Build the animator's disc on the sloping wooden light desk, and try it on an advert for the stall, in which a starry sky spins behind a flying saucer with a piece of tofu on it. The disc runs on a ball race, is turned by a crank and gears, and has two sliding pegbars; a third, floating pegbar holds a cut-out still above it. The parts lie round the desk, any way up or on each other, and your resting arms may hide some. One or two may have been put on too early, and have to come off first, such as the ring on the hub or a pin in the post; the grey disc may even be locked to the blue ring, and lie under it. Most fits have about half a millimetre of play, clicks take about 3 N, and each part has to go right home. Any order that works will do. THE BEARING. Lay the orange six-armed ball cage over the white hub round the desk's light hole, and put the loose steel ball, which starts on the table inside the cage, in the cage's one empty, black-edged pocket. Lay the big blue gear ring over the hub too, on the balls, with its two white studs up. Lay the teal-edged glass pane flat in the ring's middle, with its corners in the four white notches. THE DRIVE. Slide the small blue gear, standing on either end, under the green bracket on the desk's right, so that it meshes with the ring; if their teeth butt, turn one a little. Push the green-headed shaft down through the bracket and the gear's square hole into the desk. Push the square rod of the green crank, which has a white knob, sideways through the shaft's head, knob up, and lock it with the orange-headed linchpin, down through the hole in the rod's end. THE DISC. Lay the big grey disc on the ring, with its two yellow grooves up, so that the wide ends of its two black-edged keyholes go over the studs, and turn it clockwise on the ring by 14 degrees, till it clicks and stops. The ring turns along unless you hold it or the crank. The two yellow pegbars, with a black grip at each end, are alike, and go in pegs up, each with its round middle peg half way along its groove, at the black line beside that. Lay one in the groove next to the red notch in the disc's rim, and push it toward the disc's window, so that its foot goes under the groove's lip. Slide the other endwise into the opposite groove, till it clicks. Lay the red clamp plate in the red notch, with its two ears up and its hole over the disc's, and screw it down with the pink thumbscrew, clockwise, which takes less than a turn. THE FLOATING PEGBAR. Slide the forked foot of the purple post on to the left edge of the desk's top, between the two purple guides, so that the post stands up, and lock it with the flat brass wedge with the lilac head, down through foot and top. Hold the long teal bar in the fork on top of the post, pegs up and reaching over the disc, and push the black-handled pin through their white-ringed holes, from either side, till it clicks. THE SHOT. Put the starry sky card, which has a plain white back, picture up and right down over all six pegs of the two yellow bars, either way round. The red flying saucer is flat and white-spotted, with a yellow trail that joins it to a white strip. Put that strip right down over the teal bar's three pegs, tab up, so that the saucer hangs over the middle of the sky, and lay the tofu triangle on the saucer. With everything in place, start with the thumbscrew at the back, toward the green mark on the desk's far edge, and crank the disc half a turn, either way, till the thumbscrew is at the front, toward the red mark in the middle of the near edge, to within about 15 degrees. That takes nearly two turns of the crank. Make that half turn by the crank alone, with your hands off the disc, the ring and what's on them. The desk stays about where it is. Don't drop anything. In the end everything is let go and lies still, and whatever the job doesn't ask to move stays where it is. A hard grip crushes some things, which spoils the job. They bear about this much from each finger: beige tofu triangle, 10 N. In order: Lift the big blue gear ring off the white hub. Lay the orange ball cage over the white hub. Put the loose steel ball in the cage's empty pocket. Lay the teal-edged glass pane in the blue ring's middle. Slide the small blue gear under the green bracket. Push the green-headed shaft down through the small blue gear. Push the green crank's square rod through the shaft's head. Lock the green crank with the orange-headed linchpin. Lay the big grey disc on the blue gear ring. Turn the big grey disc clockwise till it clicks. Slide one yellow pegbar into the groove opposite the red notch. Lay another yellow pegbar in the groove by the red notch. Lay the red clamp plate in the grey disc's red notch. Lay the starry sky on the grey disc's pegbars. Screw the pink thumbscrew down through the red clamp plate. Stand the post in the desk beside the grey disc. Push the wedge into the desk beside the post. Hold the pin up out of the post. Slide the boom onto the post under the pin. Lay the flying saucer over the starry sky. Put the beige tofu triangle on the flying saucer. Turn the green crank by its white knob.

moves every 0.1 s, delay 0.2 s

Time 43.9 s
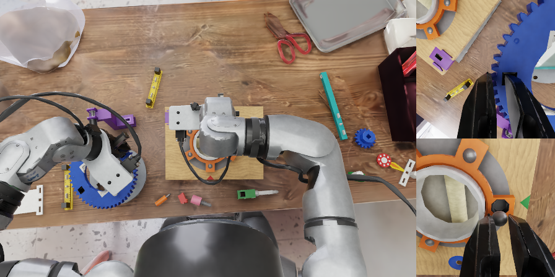C576 R507662301495596528500472596013e542609274 L462647280528595511424529443012e428594235

hold
hold
hold
R500502501
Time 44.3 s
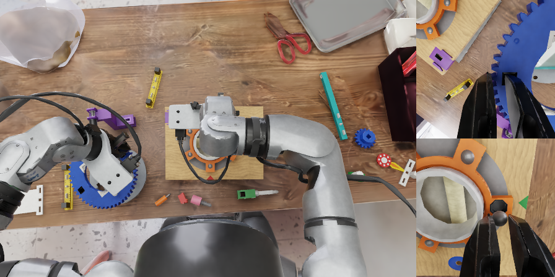C576 R507662302495596528501471596013e542609274 L462647280528595511424529443012e428594235

R500505501
R499507502
R498505501
R498504501
R500506501
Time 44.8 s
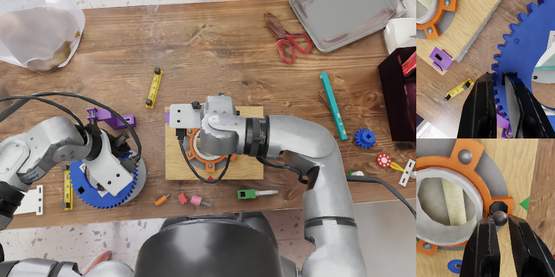C576 R506663302494596528502472596013e542610274 L462647280528595511424529443012e428594235

R499506501
R499504500
R499502499
hold
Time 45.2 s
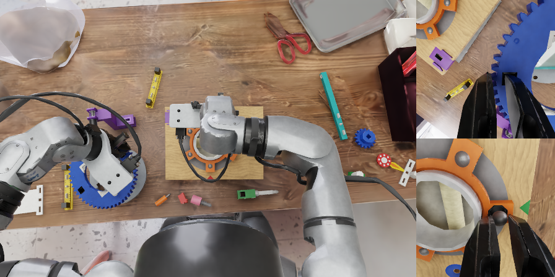C576 R506665303494596528502472596013e541611274 L462647280528595511424529443012e428594235

hold
hold
hold
hold
hold
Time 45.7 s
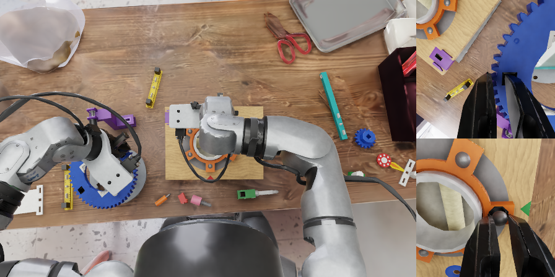C576 R506665303495596528501472596013e541611274 L462647280528595511424529443012e428594235

R500500500500499500514
R500500500500499500506
hold
hold
hold
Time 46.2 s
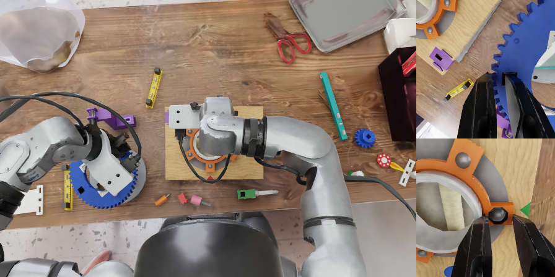C576 R506665303494596529500471596019e541611274 L462647280528595511424529443012e428594235

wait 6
R500488497
R500476493
R511472489496505505500
R521476487491509510500
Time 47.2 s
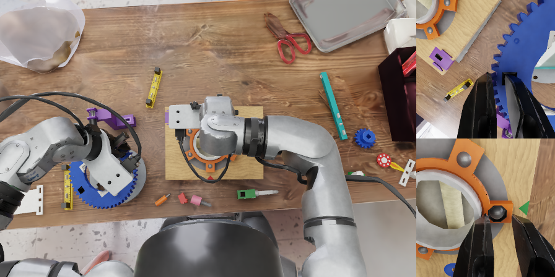C576 R507661302495595529499471596019e544609274 L462647280528595511424529443012e428594235

R528484489489512514500 L513500506500498500490
R527490489489512515500 L525501511500495500490
R523493491491511514519 L534500516499490499490
R518493493493510513519 L536498517499486499490
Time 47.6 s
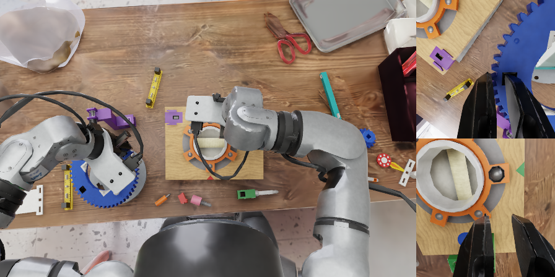C576 R518655299487597520517482597019e554607272 L466648282528595512425529441012e429595238

R515495495494509511511 L535498517499485499490
R518496496495511511500 L534498517499483500490
R521497496495512511500 L534498518499481500490
R517496497496510510500e522496485 L527497515499484500490
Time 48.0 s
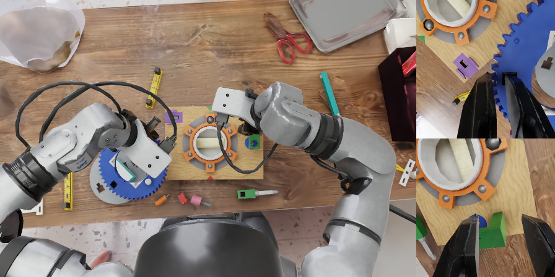C576 R526655297477596515531493595037e565608268 L479648288527595514435528429012e433596248

R518495497497511510500e522494484 L525497516500483500490e521509525
R522498495495513511500 L529498519500481500490e528511527
R517499497496511509500 L524497517501485499490
R518497499498512509500 L521497521502482500490
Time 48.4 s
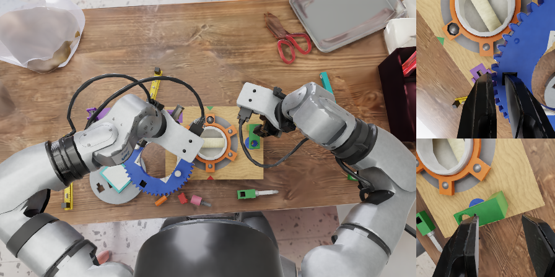C576 R535655295469594513546503589037e573608262 L491649291525596514449525418012e441599258

R524498498498515510500 L525498522502481500490
R521498499498513507500 L523498518502485500490
R520496501500513507500 L516500518502485500490
R526498499499516508500 L518502519502484500490
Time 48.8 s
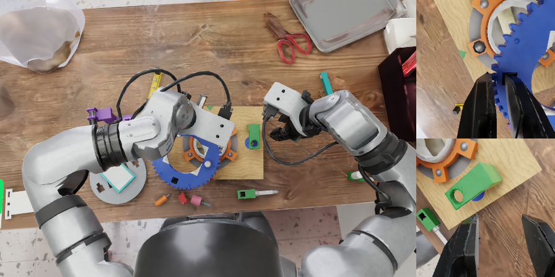C576 R543655294464592515559510580037e580609254 L500651296521596517465524409012e452602266

R535500498499521508500 L522507519502487499490
R535497501501522507500e514492473 L515510520502487499490
R535497501503522506500e512491474 L507513518502492500490
R536498500503522505500 L504515514503496500490
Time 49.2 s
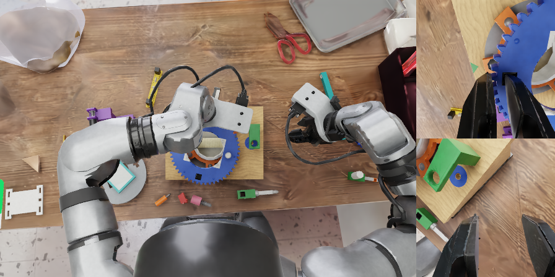C576 R554657292462590521574516565037e584609246 L507655301518597519480522405012e461605270

R536499501504522504500 L501508511504499500490
R539498503505522502500 L500501508504500501490
R540499502506522500500 L501496506504501501490
R541499503506522499500 L501496505504501501490
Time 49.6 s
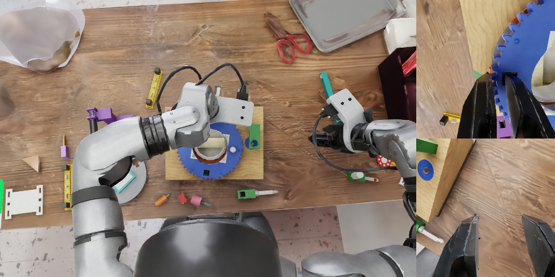C576 R568659290467589532589518543037e588607237 L507660303518597519485522404012e464608270

R527496504505515499500 L502495505504501500490
R528498504505514498500 L502495505503501500490
R533503500505517497500 L502496503
R528503499503514497500 L501496503
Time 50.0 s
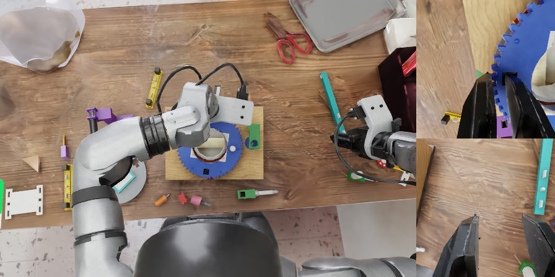C576 R578659291476587543596514526037e589607232 L507659304517596520485523404012e464608270

R530502500504514496500 L501498501
R535505499505515494500
R531505499504513495500
R530506500504511494500
